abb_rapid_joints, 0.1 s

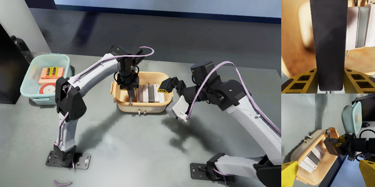R joints 38 71 80 -56 -28 -109, 199 -84 298, 18 74 -65, 28 59 75, 94. L joints -38 116 117 -81 3 -42, 327 74 176, 11 -14 -98, 5 -99 14, 34. Camera -177 5 863, 57 2 -82, 8 -100 3
T_ROB_R: MoveAbsJ [38.2,70.7,79.5,-56.1,-28.4,-109.1], vmax, fine, tool0;
T_ROB_R: g_MoveTo 93.9;
T_ROB_L: MoveAbsJ [-37.8,116.3,116.6,-80.7,2.7,-41.7], vmax, fine, tool0;
T_ROB_L: g_MoveTo 34.1;

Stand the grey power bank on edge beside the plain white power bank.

T_ROB_R: MoveAbsJ [38.4,72.9,79.3,-60.7,-26.7,-110.3], vmax, fine, tool0;
T_ROB_R: g_MoveTo 93.6;
T_ROB_L: MoveAbsJ [-37.2,114.2,114.5,-77.7,0.7,-42.2], vmax, fine, tool0;
T_ROB_L: g_MoveTo 0.0;
